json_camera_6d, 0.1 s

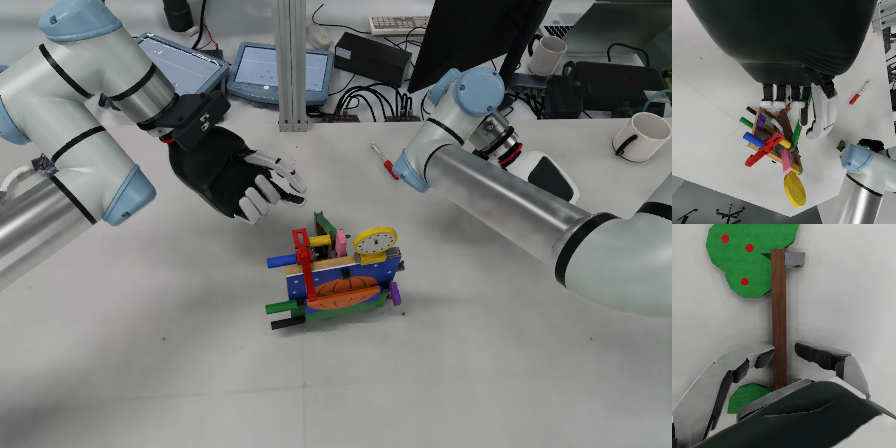R 453 -30 968, 19 39 90, 72 57 -39, 22, tips 24 111 202, 29 145 204, 11 102 144, -14 105 142, -31 108 141. L -53 -47 695, 93 35 -12, -9 54 83, 24, tips -29 101 209, -31 139 211, -15 98 148, 10 103 143, 26 109 141. Camera 804, 4 -52 -85
{"right": {"position": [0.453, -0.030, 0.968], "rotation": [0.668, -0.724, 0.175, 0.721, 0.570, -0.394], "gripper": 0.022, "thumb": [0.024, 0.111, 0.202], "index": [0.029, 0.145, 0.204], "middle": [0.011, 0.102, 0.144], "ring": [-0.014, 0.105, 0.142], "little": [-0.031, 0.108, 0.141]}, "left": {"position": [-0.053, -0.047, 0.695], "rotation": [-0.361, 0.762, -0.538, -0.094, 0.544, 0.834], "gripper": 0.024, "thumb": [-0.029, 0.101, 0.209], "index": [-0.031, 0.139, 0.211], "middle": [-0.015, 0.098, 0.148], "ring": [0.010, 0.103, 0.143], "little": [0.026, 0.109, 0.141]}}

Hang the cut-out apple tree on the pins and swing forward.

{"right": {"position": [0.449, -0.028, 0.972], "rotation": [0.665, -0.726, 0.178, 0.725, 0.568, -0.389], "gripper": 0.028, "thumb": [0.024, 0.112, 0.201], "index": [0.029, 0.145, 0.204], "middle": [0.011, 0.102, 0.144], "ring": [-0.014, 0.105, 0.142], "little": [-0.031, 0.108, 0.141]}, "left": {"position": [-0.053, -0.047, 0.695], "rotation": [-0.360, 0.762, -0.539, -0.095, 0.544, 0.833], "gripper": 0.030, "thumb": [-0.029, 0.102, 0.209], "index": [-0.031, 0.139, 0.211], "middle": [-0.015, 0.098, 0.148], "ring": [0.010, 0.103, 0.143], "little": [0.026, 0.109, 0.140]}}
